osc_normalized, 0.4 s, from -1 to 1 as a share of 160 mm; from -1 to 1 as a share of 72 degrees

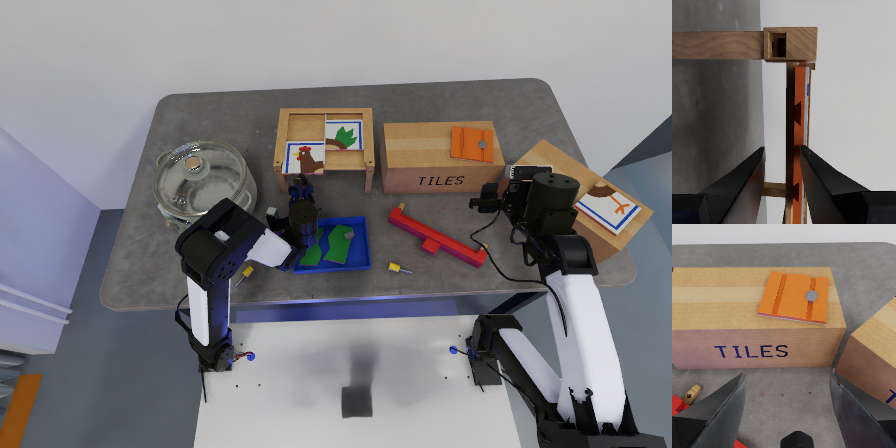R 278 -316 260, 85 -5 -53, -6 -100 0, 51. L 417 108 115, 99 5 -13, 13 1 99, 21. Camera -117 22 862, 47 0 -88, -3 -100 -2

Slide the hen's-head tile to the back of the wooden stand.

[0.000, 0.000, 0.000, 0.000, 0.000, 0.000, -0.15, 0.202, -0.008, -0.001, 0.001, 0.001, -0.001, 0.50]
